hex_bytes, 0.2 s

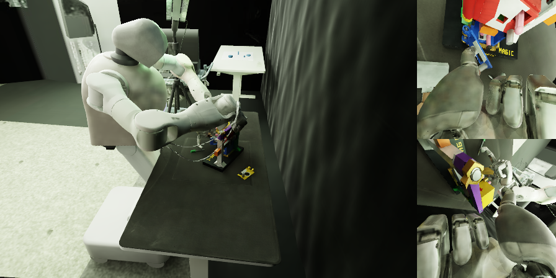R 95 584 1059, -31 82 49, -95 -29 -12, 94, tips -67 -41 197, -71 -153 196, -28 -79 96, -7 -84 89, 10 -90 78. L 11 755 1166, 50 47 -73, -86 17 -49, 92, tips -56 43 197, -57 151 197, -25 77 97, -6 79 93, 13 85 83. Camera 816, 0 53 85, 100 0 0

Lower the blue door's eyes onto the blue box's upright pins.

8008008008008008000028008008008008008008008008008008008008008008008168188228008008000B4800800800800800800800800800800800800800800800
